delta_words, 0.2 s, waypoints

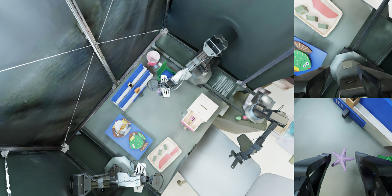R 73 1382 367, -43 90 -6, -10 2 99, 43. L -55 1277 -172, 0 100 -1, -14 -1 -99, 52. Camera 1511, -1 97 22, 100 1 0

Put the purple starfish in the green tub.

R right 11 down 10 away 32 cw 3 tipright 1 close 4 L right 0 tipaway 0 open 1
